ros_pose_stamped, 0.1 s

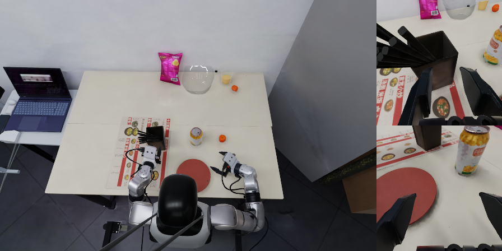R 273 -150 94, 46 79 -41, 86 -51 -1, 83. L 310 145 152, 92 -15 -36, -19 -98 -7, 36. Camera -81 -38 1116, 47 3 -88, 3 -100 -2
right_pose: {position: {x: 0.2733, y: -0.1497, z: 0.0941}, orientation: {x: -0.730, y: -0.414, z: -0.470, w: 0.275}}
right_gripper: {position: 0.0826}
left_pose: {position: {x: 0.3101, y: 0.1448, z: 0.1515}, orientation: {x: 0.819, y: -0.097, z: 0.565, w: 0.024}}
left_gripper: {position: 0.0356}

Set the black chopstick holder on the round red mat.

left_pose: {position: {x: 0.3342, y: 0.1137, z: 0.1549}, orientation: {x: 0.846, y: -0.009, z: 0.532, w: -0.014}}
left_gripper: {position: 0.0345}
